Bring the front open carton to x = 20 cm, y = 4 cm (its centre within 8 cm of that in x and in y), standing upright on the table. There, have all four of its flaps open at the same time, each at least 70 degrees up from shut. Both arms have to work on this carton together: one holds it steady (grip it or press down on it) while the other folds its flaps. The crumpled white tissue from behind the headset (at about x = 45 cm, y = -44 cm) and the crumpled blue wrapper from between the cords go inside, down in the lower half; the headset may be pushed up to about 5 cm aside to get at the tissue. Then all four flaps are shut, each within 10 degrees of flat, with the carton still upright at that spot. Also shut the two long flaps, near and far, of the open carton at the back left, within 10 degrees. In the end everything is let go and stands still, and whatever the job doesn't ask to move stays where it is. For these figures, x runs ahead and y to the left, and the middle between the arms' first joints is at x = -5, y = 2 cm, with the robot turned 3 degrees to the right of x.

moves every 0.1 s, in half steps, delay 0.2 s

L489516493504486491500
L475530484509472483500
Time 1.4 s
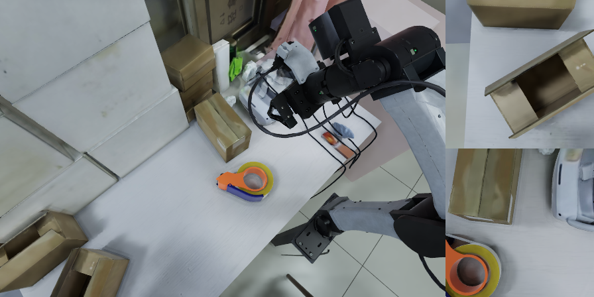C566 R534614328465587534573502569098 L416612216463586535570501571098

L465544479513460474500
L461548483516456472500
L461546488519456473500
L464544488522456474500
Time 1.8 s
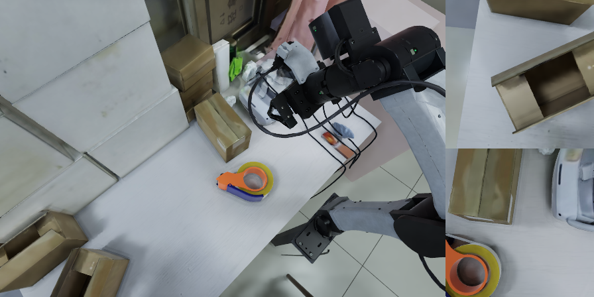C566 R534614328465587534573502569098 L412618212467589530557494582098

L464542486523456476500
L466542485525454475500
L469544486525454475500
L470544487525454475500
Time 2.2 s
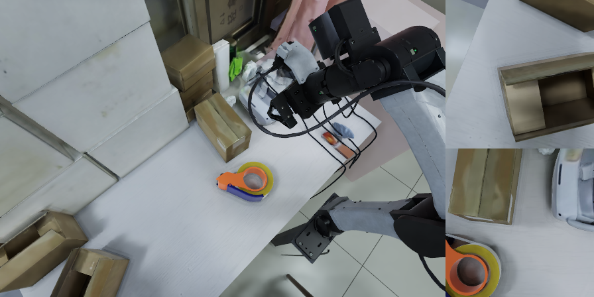C566 R534614328465587534573502569098 L408625208471591529537483591098

L472546486525454475500
L474544487525454475500
L478546485525454475500
L479544487525454475500
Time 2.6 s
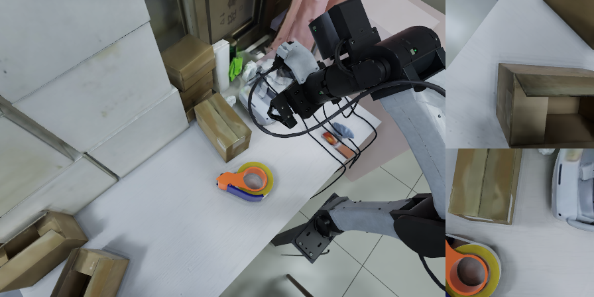C566 R534614328465587534573502569098 L403633203477592531508470595098

L481546488525454472500
L482546489525456472500
L488548491525456472500
L492548493525456472500
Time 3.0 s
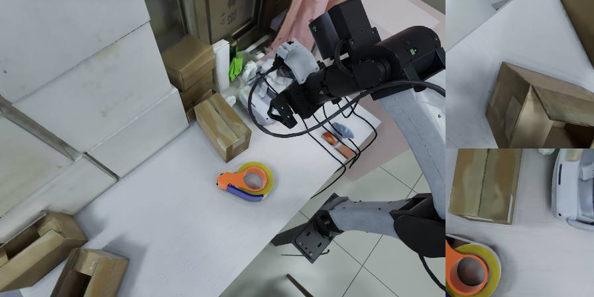C566 R534614328465587534573502569098 L400641199481592535481462591098

L495546496526456469500
L495546498526456469500
L498546501525456467500
L504548502527456466500
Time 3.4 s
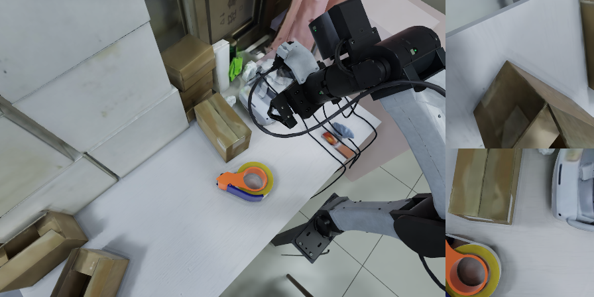C566 R534614328465587534573502569098 L399649196486591540456458580098

L506546506527456466500
L508546507526456465500
L511546512527458462500
L513544515527458462500
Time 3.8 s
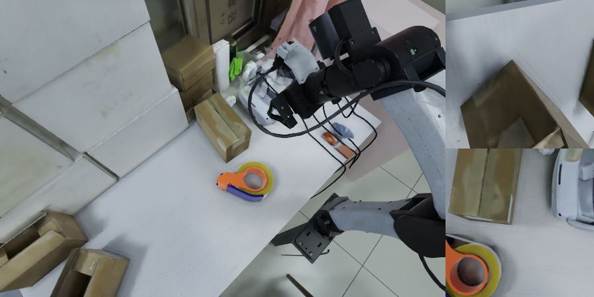C566 R534614328465587534573502569098 L400657195491588546434460564098

L517544518526458460500
L521542520526460460500
L523540524526460457500
L525540525525460456500
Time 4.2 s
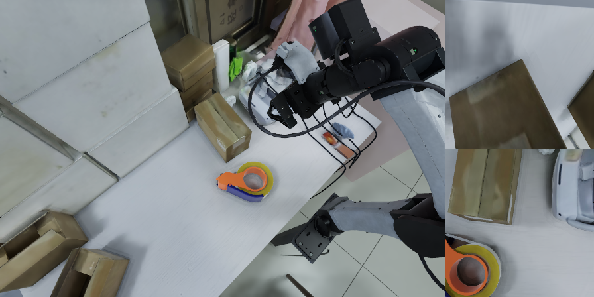C566 R534614328465587534573502569098 L403664197497585553417468546098

L527536524524462457500
L527528524523466459500
L524522521521472465500
L516512516516480475500
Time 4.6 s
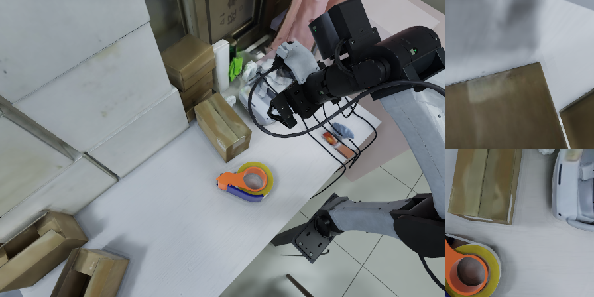C566 R534614328465587534573502569098 L405670199502580560407480530098

L516508516514482476500
L518508515512484477500
L521510516514484476500
L522512515513484474500
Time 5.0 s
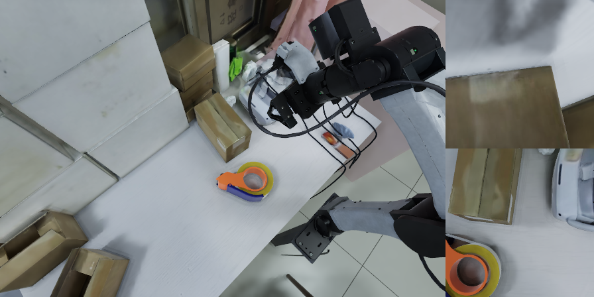C566 R534614328465587534573502569098 L407673201503577564403488520098

L522512515513484474500
L521510513512486477500
L519506512511490480500
L515502510509492483500
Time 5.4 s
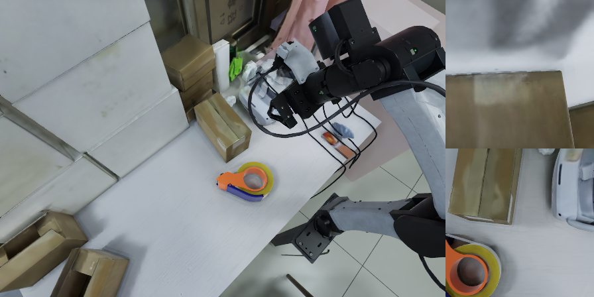C566 R534614328465587534573502569098 L409675202505574567401495514098

L512500509508494486500
L513498506507494489500
L514498508507496489500
L516498507507496489500
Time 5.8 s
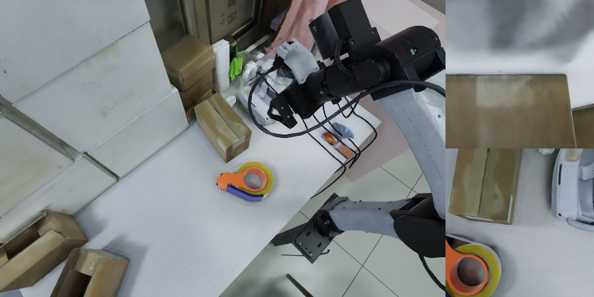C566 R534614328465587534573502569098 L409676202505574567401496512098

L513498506506496490500
L512498505504498491500
L510500501502498492500
L507500501
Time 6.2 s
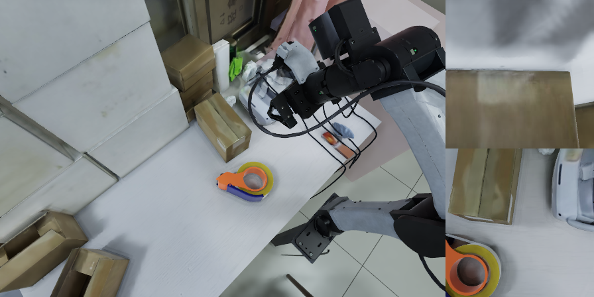C566 R534614328465587534573502569098 L410675203506572569401499510098

hold
hold
hold
hold
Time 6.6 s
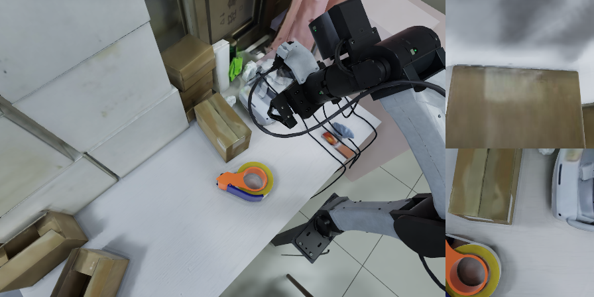C566 R534614328465587534573502569098 L411675203508571570400502510098

L504512502
L507522505
L507522517
L501516527
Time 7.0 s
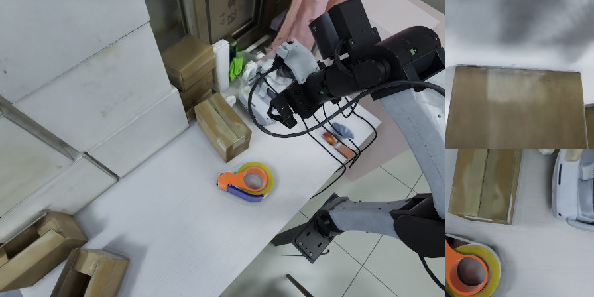C566 R534614328465587534573502569098 L412677203509571570401503509098

L484508528499502507500
L470504524500502509500
L469500515500504509500
L473498513500508509500
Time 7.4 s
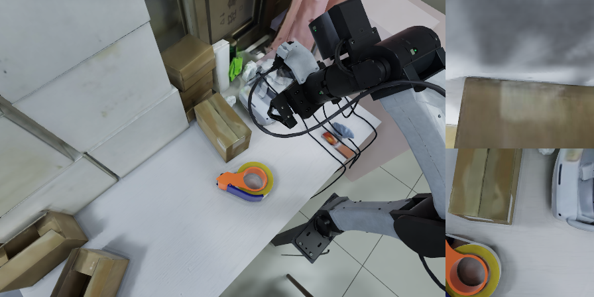C566 R534614328465587534573502569098 L414679206510571570401505510098

L479494519501514511500
L485492522501518511500
L491494524500520509500
L494494522499520507500
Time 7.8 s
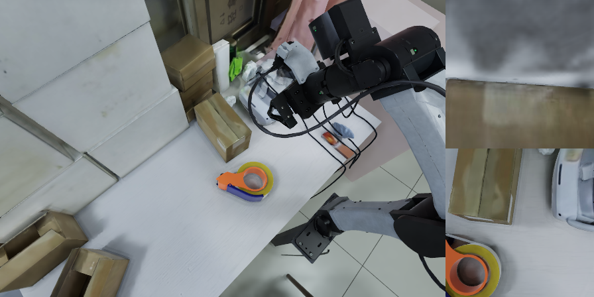C566 R534614328465587534573502569098 L411680208512571569401504513098

L494494522501520506500
L496494521501520506500
L496496518499518507500
L495494512499512507500
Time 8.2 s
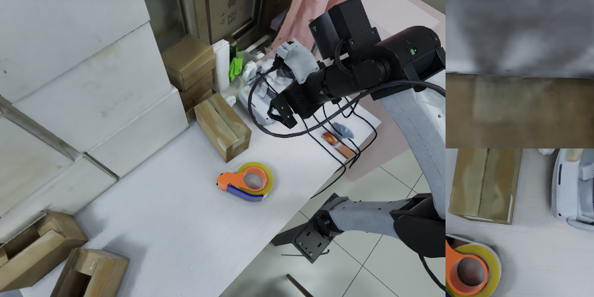C566 R534614328465587534573502569098 L412680211518571568402504521098

L495494507499508507500
L493496504499506507500
L490496503499506507500
L490496503499506507500
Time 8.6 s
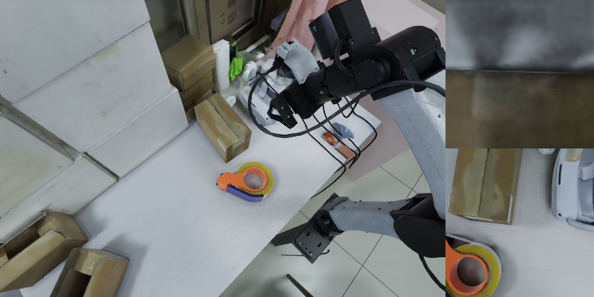C566 R534614328465587534573502569098 L412679212520571568403504524098

L490496503499506507500
L493498504499506507500
L497500502
hold
hold
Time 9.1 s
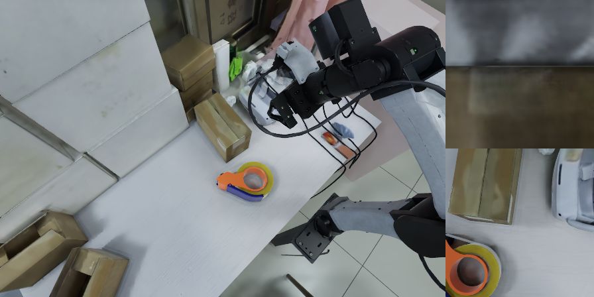C566 R534614328465587534573502569098 L411679213520571568404501526098

hold
hold
hold
L499502498500500500494
L499500498500500500494
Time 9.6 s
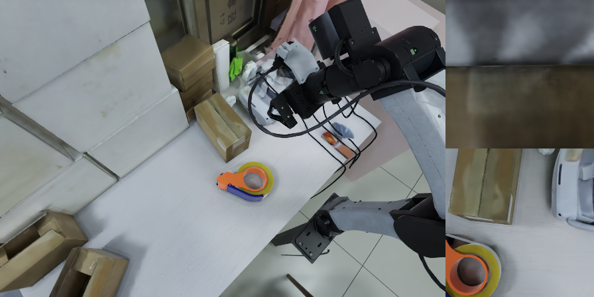C566 R534614328465587534573502569098 L411679213520571568404501527098

L499500498500500500489
L500500500500498500489
L500500500500498500494
L500500500500498500494
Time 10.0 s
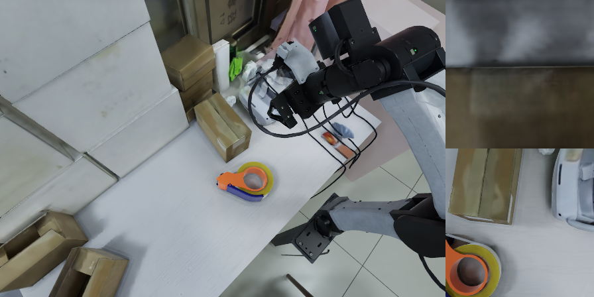C566 R534614328465587534573502569098 L411679213520571568404501527095

L500500500500500500494
L500500500500500500504
R483508478499500498494 L505488504
R466518453499502498494 L514478508
R454524434496504498490 L520468514
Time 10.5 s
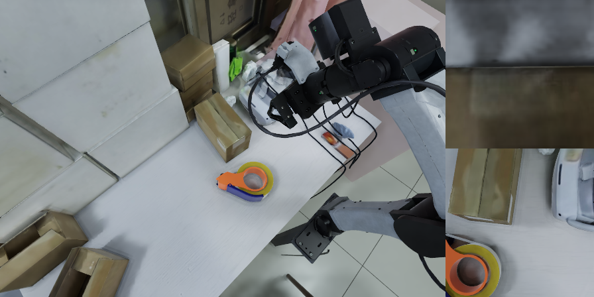C566 R534614328466587534573502568096 L411679213520571568404501527095

R458522430499508498489 L543468526500506500500
R462516437502514499489 L563474538501514497500
R464520440502516499489 L580484544502520495500
R464520445501518497489 L584490547501522493500
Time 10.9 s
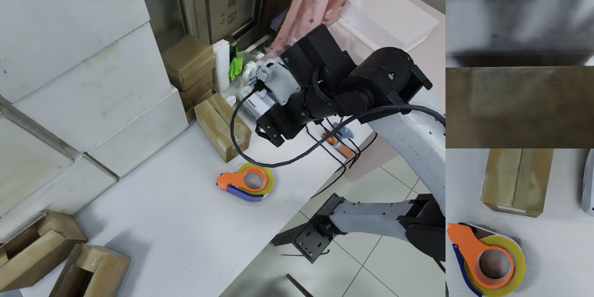C566 R524618315466589530569502572081 L415676216521572566405499531095

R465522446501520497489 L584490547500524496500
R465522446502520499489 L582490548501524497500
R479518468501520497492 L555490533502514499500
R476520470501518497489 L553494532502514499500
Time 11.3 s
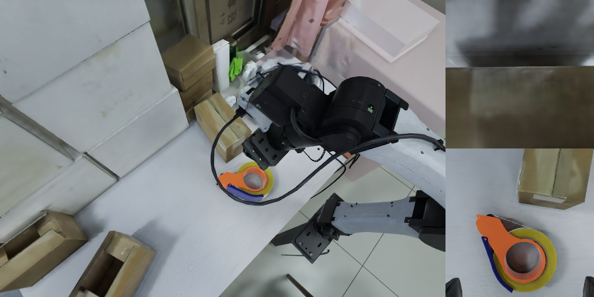C566 R516621303467590529570502572065 L428675225533572561411501546095

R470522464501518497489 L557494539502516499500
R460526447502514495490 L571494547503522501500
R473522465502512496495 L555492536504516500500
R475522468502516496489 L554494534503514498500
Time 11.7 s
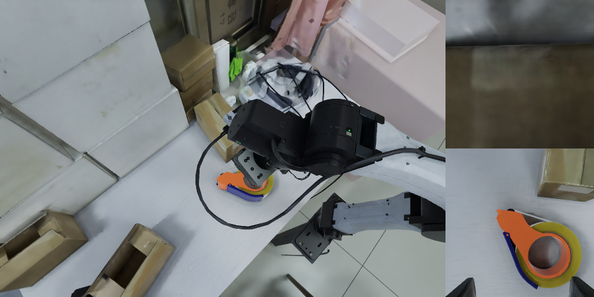C566 R510625295469590529572503570051 L438675231540572556418501557095

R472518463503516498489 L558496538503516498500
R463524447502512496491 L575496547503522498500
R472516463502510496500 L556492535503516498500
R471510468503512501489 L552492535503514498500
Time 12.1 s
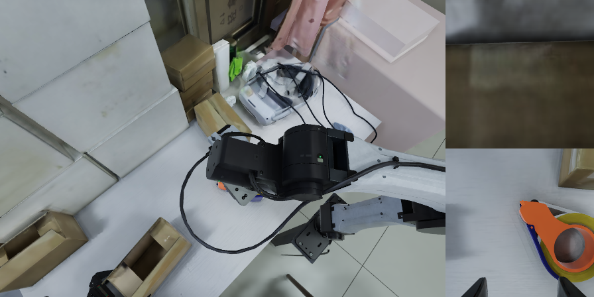C566 R505629286472592528573501568038 L448676237547572550426501567095

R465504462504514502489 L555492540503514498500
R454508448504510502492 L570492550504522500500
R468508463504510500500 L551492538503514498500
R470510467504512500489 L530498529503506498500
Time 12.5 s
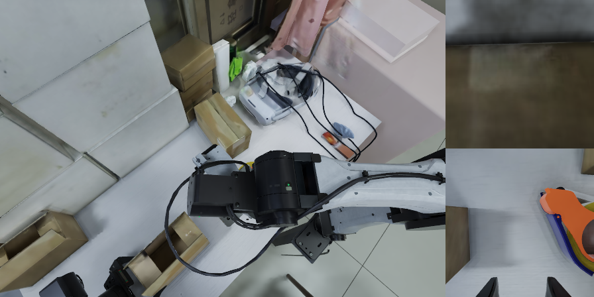C566 R498632278474593527575501567026 L458676243553572544435502576095

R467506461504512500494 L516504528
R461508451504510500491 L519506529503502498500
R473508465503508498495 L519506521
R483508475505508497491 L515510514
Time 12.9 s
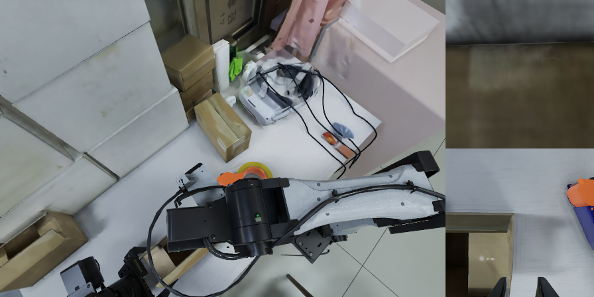C566 R491635270475593527576502565016 L463676246555572543438501579095

R485502481506508499493 L510512510
R483502478506506499495 L511514507
R486504480505506497496 L512516505
R493504488507506496500 L511518503
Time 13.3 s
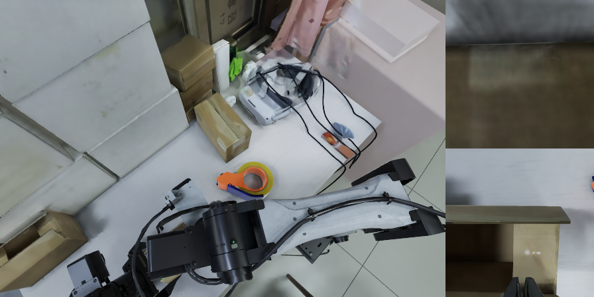C566 R486637264475593526577503563001 L464676248555571543438501579095

R496502493507504496500 L510520501
R499500494507504496500 L511520499
R500500496507504496500 L511522499
R499500494507502496504 L511524499
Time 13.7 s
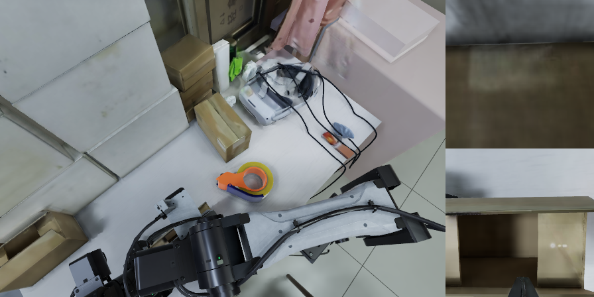C566 R484639261476593526578503562000 L465676249556571544438500578095

R500500496507502496500 L512524498
R502500499507502496500 L511524496
R506498503509502495500 L510524494
R507498505509502495500 L508524493
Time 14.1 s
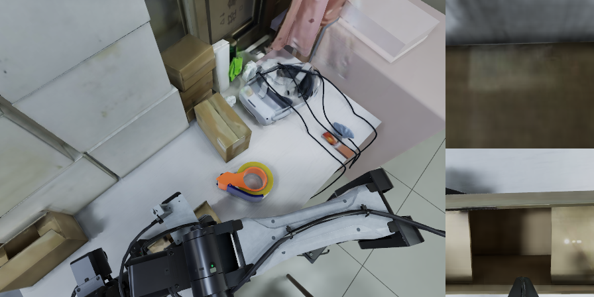C566 R482639259476594526579504562000 L465676250556570544438500578095

R508496507510502497500 L508524493
R508496507508502498500 L508524493
R509496508508502498500 L508524493
R508496507507500496500 L508524493
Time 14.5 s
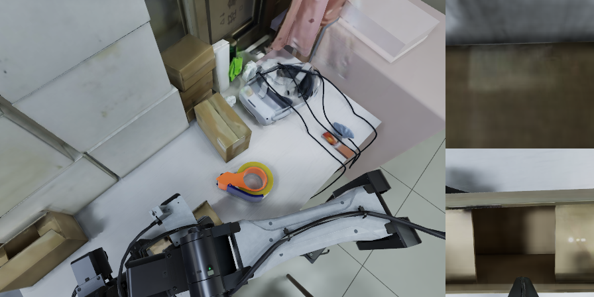C566 R483639259476593526579503561000 L465676250556570544437500578095

R506496506505500497500 L508524493
R502498503 L508524493
L508524493
L507524492
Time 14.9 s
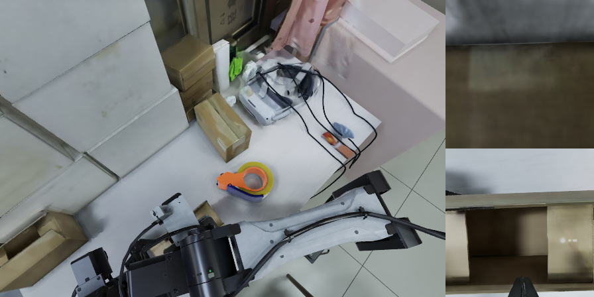C566 R483639259477593529579501561000 L465676250556570544437500578095

L508524493
L508524493
L507524492
L504514495
L502504499
L502504499
L500506500
L500506500
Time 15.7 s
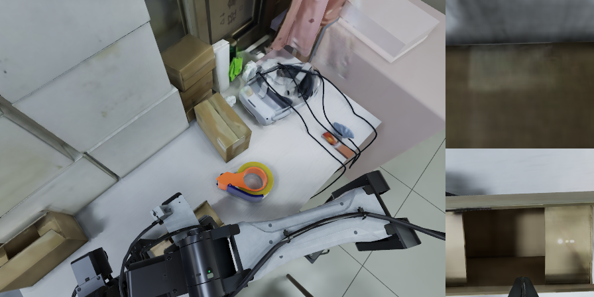C566 R484639260478593529579500561000 L465676250556570544438501578095

L500506500
L500506500
L500506500
L500506500
L502506499
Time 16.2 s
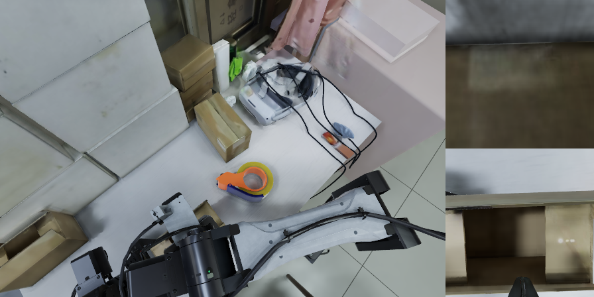C566 R484639260478593529579500561000 L465676250556570544438501578095

L502506499
L502504499
L502504499
L501504497
L501504497
L501504497
R483524503492498493506 L501504497
R467550507483498487500 L501504497
R465556508480498486500 L501504497
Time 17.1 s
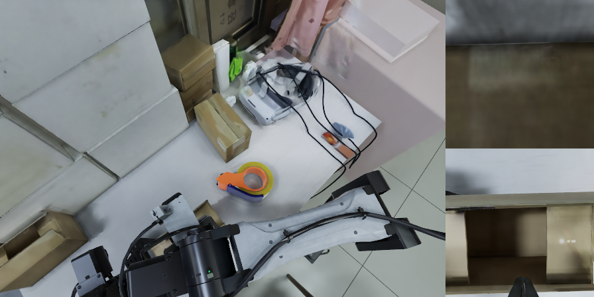C566 R483639259478593529579500561000 L465676250556571543438501579095

R475564505477498483500 L501504497
R488564495474496483500 L501504497
R514550469479494487500 L501504497
R539542450485496490500 L501504497
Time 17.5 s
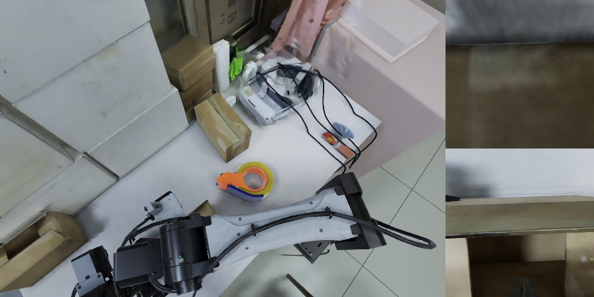C566 R478649260485597520579499561000 L465676250556571543438501579095

R558528437491498492500 L501504497
R563504425493500499500 L501504497
R547486446491502505500 L501504497
R511482499494506506500 L501504497
